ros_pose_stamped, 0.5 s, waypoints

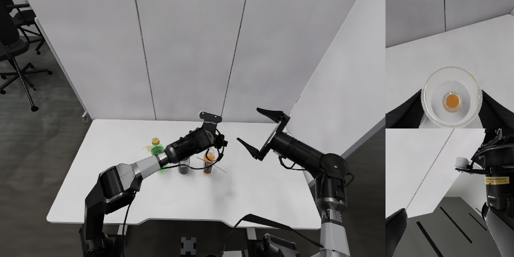R 263 -185 466, 64 77 -2, -65 52 -55, 98. L 357 -84 284, 63 -23 -74, -33 -94 1, 61. Camera -120 -18 898, 65 1 -76, 3 -100 1
right_pose: {position: {x: 0.2628, y: -0.1849, z: 0.4661}, orientation: {x: -0.477, y: 0.532, z: 0.101, w: 0.692}}
right_gripper: {position: 0.0985}
left_pose: {position: {x: 0.3570, y: -0.0837, z: 0.2844}, orientation: {x: 0.920, y: -0.153, z: 0.354, w: 0.066}}
left_gripper: {position: 0.0613}

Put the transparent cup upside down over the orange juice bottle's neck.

right_pose: {position: {x: 0.2632, y: -0.1850, z: 0.4661}, orientation: {x: -0.477, y: 0.531, z: 0.104, w: 0.692}}
right_gripper: {position: 0.0994}
left_pose: {position: {x: 0.3590, y: -0.0856, z: 0.2664}, orientation: {x: 0.919, y: -0.145, z: 0.364, w: 0.048}}
left_gripper: {position: 0.0592}
